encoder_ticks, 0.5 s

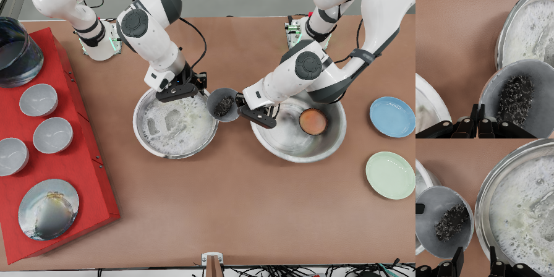R joints 45 7 0 -114 21 133 30, 417 -34 282, -1 35 -94, 4 -93 -35, 37. L joints -146 -32 105 -115 16 129 -27, 461 129 225, -13 -33 -94, -32 -88 35, 5. Camera 850 1 1046, -33 0 -95, 2 100 -1
2554,2123,2051,753,2286,3566,2392,37,382,1681,3239,737,2226,3518,1743,5

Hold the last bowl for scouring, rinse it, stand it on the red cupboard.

2551,2152,2049,793,2290,3557,2406,36,389,1681,3233,731,2227,3521,1743,0
